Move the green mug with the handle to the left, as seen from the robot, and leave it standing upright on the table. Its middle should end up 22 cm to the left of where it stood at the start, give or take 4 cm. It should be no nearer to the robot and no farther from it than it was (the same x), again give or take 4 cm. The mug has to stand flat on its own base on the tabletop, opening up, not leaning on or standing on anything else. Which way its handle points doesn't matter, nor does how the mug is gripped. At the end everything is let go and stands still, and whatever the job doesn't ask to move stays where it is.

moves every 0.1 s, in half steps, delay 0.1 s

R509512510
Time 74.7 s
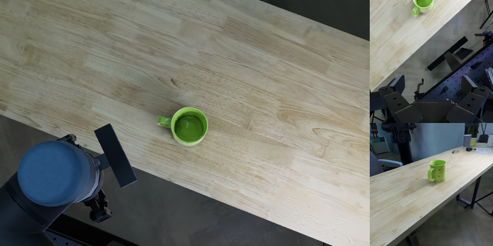C582 R462727260498600499544500410085

R519524519
R538550540500500500494
R550566551500500500494
R560584563500500500490
R562588562498500501495
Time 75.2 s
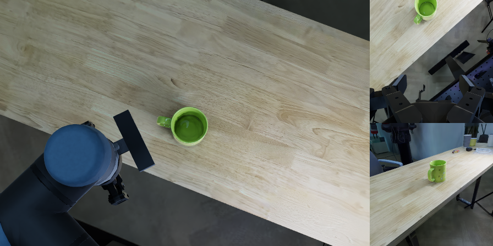C582 R470735267499600500544501410079

R562594564498500501491
R562594562498500501495
R560596563500500500491
R559596561498500501495
R557598560500500500491
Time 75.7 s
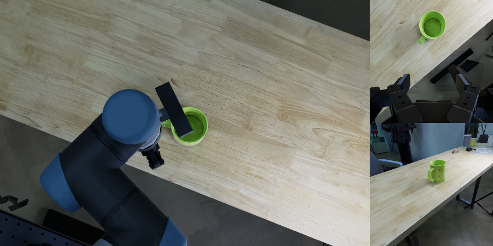C582 R484755282499600500544501410067

R557598560500500500495
R553602557500500500491
R550604553498500501495
R541596544498500501492
R532586536
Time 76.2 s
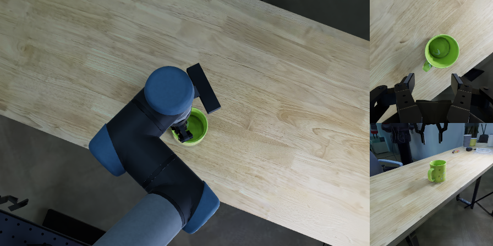C582 R497777295500600500544500410056

R520564523
R513548515
R504526507
R501512502
R497504499
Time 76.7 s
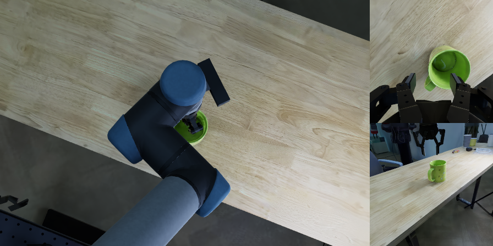C582 R502788299499600500544500410052

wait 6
R498520501
R501540502
R501564504
R501574502
R500574500499500498495
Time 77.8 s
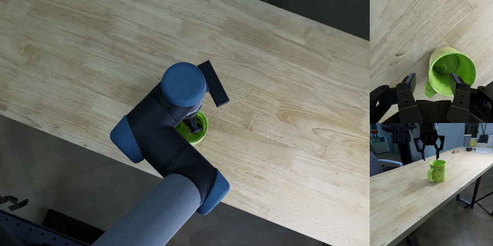C582 R502796300499600500544500410052

R500564500499500498495
R500546500500500500495
R498534501
R497518499500500500489
R499508498500500500489
